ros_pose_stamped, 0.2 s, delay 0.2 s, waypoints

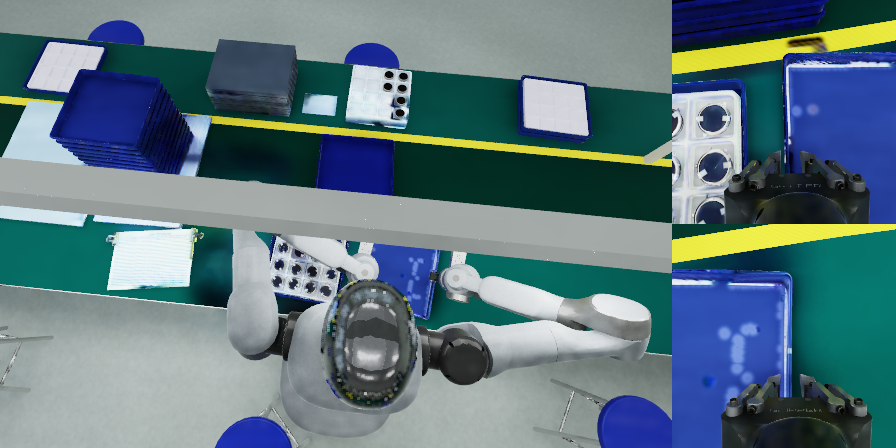R 263 -305 46, 21 -3 -98, -15 -99 0, 23. L 301 -28 45, 33 -5 -94, -15 -99 0, 24. Camera -23 53 1329, 34 2 -94, 10 -99 1
right_pose: {position: {x: 0.2630, y: -0.3048, z: 0.0462}, orientation: {x: 0.992, y: -0.074, z: 0.106, w: 0.010}}
right_gripper: {position: 0.0233}
left_pose: {position: {x: 0.3008, y: -0.0277, z: 0.0447}, orientation: {x: 0.983, y: -0.076, z: 0.169, w: 0.014}}
left_gripper: {position: 0.0239}

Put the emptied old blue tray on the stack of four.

right_pose: {position: {x: 0.2630, y: -0.3048, z: 0.0202}, orientation: {x: 0.992, y: -0.071, z: 0.105, w: 0.007}}
right_gripper: {position: 0.0210}
left_pose: {position: {x: 0.3026, y: -0.0255, z: 0.0187}, orientation: {x: 0.982, y: -0.080, z: 0.169, w: 0.013}}
left_gripper: {position: 0.0204}
